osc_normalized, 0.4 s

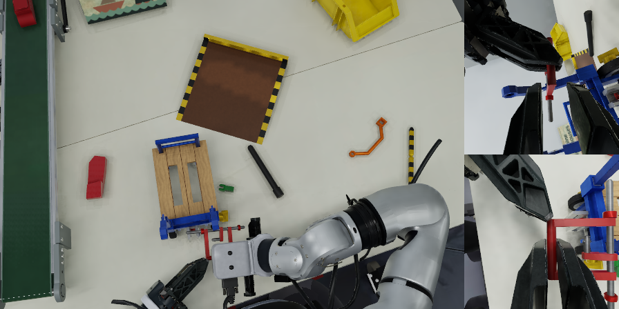R 201 14 102, 31 64 -70, 95 -23 21, 7. L 199 48 106, 47 -88 -1, 27 16 -95, 20. Camera 78 37 947, 32 -11 -94, -33 -94 0

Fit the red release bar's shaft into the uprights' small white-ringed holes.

[0.000, 0.000, 0.000, 0.000, 0.000, 0.000, 1.00, 0.032, -0.059, -0.003, -0.005, 0.005, 0.021, 0.55]
